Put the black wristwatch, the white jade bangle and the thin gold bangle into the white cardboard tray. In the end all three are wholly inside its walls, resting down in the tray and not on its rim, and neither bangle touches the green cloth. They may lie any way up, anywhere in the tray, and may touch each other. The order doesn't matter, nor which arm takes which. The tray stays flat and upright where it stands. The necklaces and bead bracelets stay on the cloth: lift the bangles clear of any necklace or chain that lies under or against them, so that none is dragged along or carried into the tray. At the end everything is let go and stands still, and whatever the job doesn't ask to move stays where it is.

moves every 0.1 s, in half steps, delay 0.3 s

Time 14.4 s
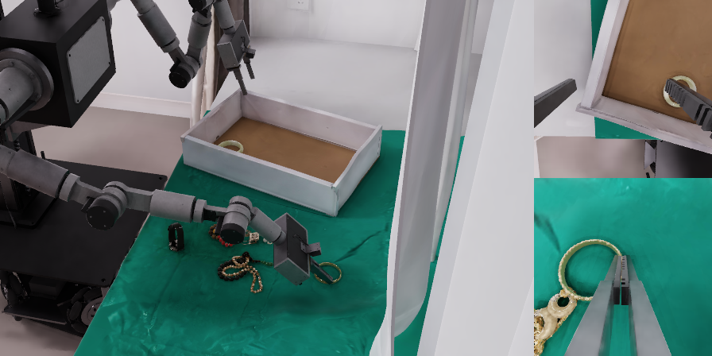C537 R541812565568574500499501400002e417747564 L488777738529595493479499402092e443766755

R500488500
R500476500
R500472500
R500474500
R500474500
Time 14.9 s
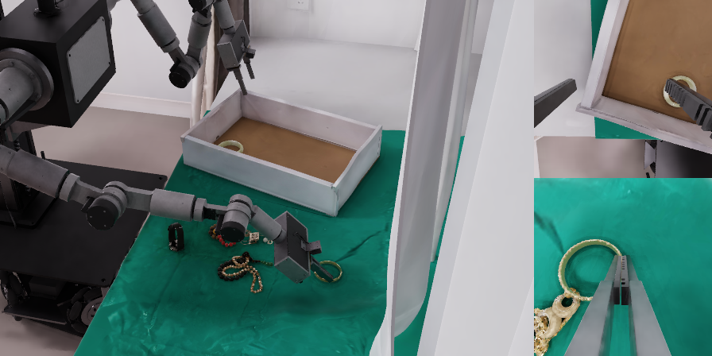C537 R541809565568573501500501400002e417747564 L488777738529595493479499402092e443766755

R500478498e498502511
R500492498e498504511
hold
hold
hold
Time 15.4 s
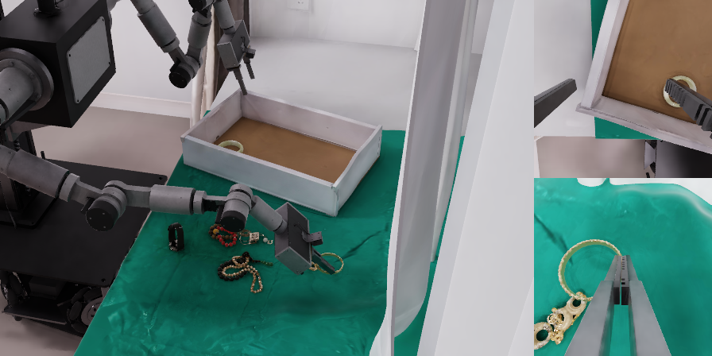C537 R542801564569573500500500400002e418747564 L488777738529595493479499402092e443766755

hold
R501490522502496500500e499502506
R502462580502486498500e503498524
R498426654500472498500e507494548
R480398720500458498500e509488568
R453372763499448496500e506484581
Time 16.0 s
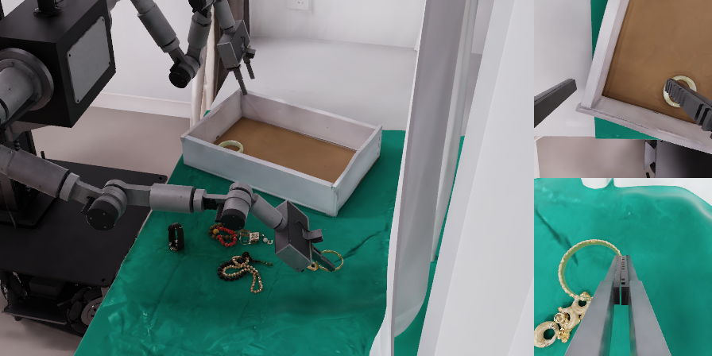C537 R541800571568573503504501400002e418746568 L488777738529595493479499402092e443766755

R414362782497442495500e502482590
R375358780494438493500e496480593
R345370756490438494500e492478590
R329388717488442492500e488478583
R337410670488450490500e485484571
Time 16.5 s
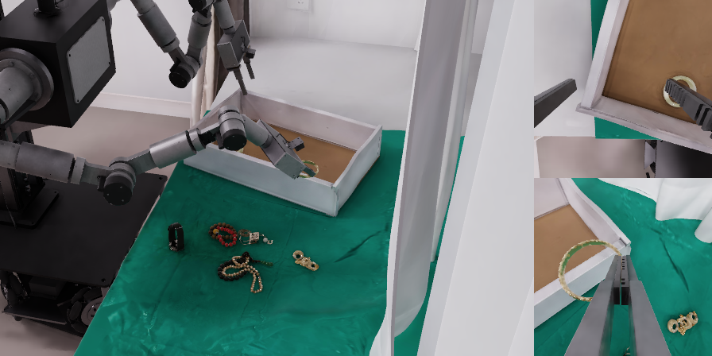C537 R528771631563571530544498410002e418744585 L488777738529595493479499402092e443766755

R367438618490462492500e485488553
R418466566495478495500e491492531
R470488523498492498500e496498511
R495498505
hold
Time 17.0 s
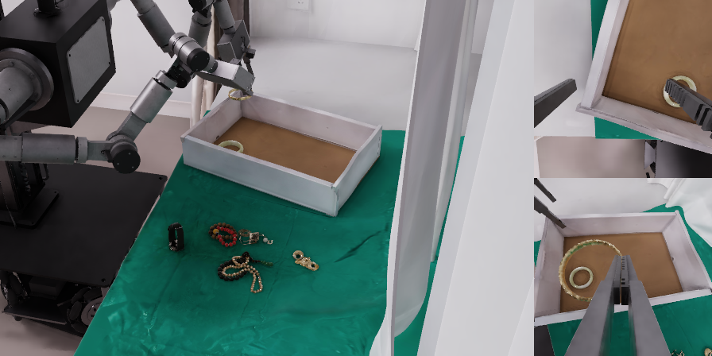C537 R488745679550571550579487440002e416739603 L488777738529595493479499402092e443766755

hold
hold
R503508503e498504500
R514524515502498500500e497506503
R527548529502496502500e493510506
R534574540503496503500e490510510
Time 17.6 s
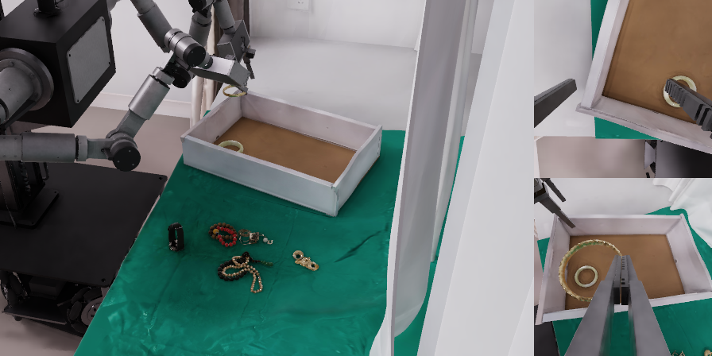C537 R487746679549572549579487441002e415739604 L488777738529595493479499402092e443766755

R539596545505496503500e486514511
R540612542e484516512
R533628538e483516514
R525634529e483516514
R518634518500502502500e482516512
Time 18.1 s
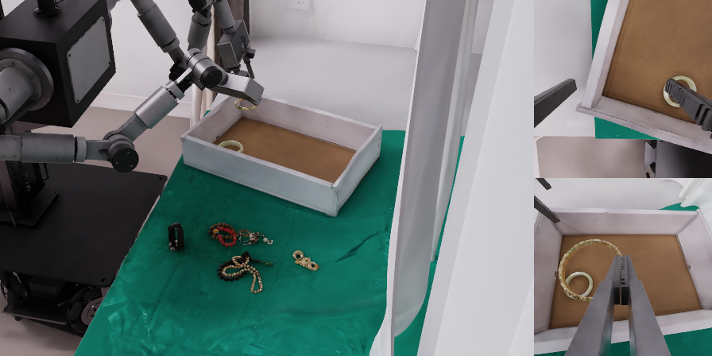C537 R497767688547571553581489443002e412742606 L488777738529595493479499402092e443766755

R510626506498504502500e484512512
R502608500498504500500e486512509
R499584496498504498500e489510507
R499550496e495504503
R498518500e498500502
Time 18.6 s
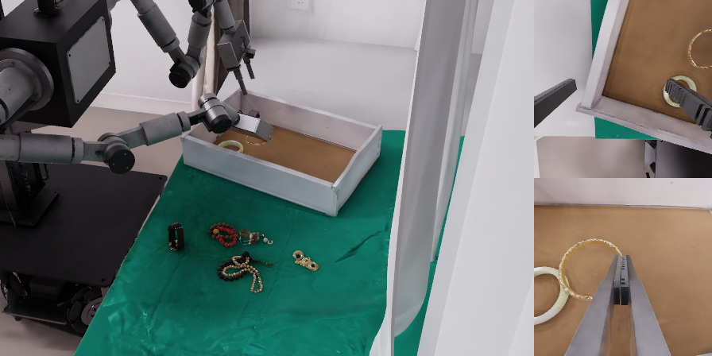C537 R502801692547572551580489441002e409745609 L488777738529595493479499402092e443766755

hold
hold
hold
hold
R500500500498500500531
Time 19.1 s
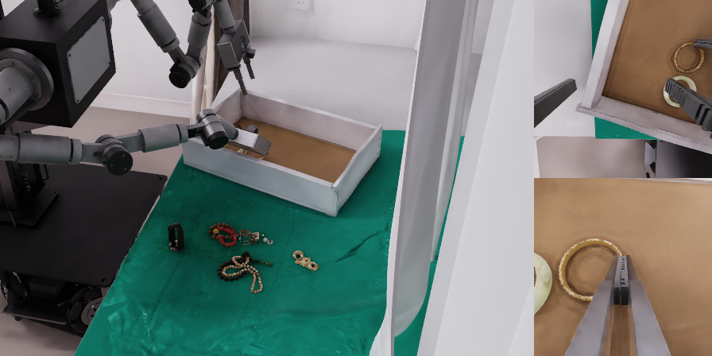C537 R501808692548572550580488441002e407747610 L488777738529595493479499402092e443766755

R500500500500500500531
R500498500500500500522
R500500500500500500509
hold
hold
hold
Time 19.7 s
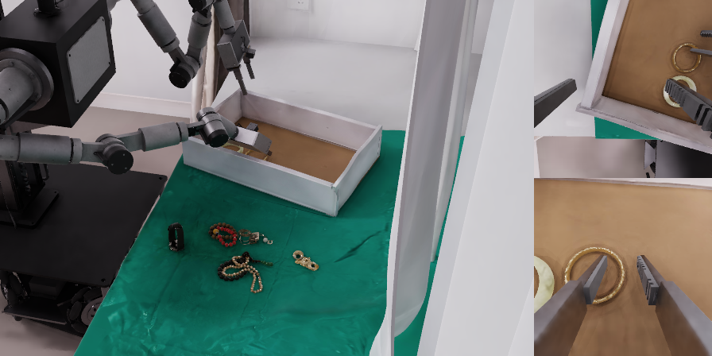C537 R501807693548572550580488441032e407746610 L488777738529595493479499402092e443766755

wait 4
R505482503e502496500
R512436510505500497500e507492496
R520382516510500492500e511490493
R522338516512500489500e517482492
R513314511513498487500e521476491
R503312503513498487500e520476489
R492338494510500490500e519476492
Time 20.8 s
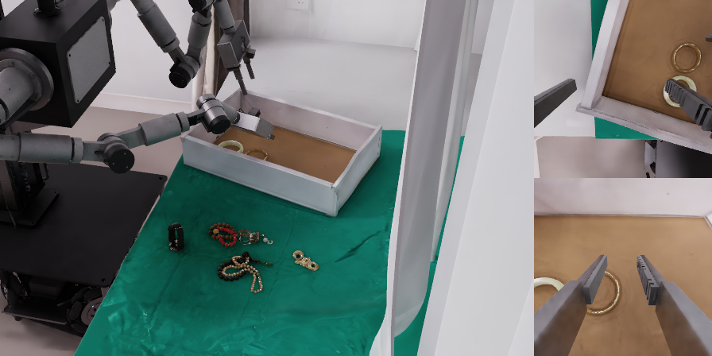C537 R504784696551566555579488440032e409744609 L488777738529595493479499402092e443766755

R488370490508502490500e515480493
R490422494505502493500e507490496
R497472497e502494500
R500496498
hold
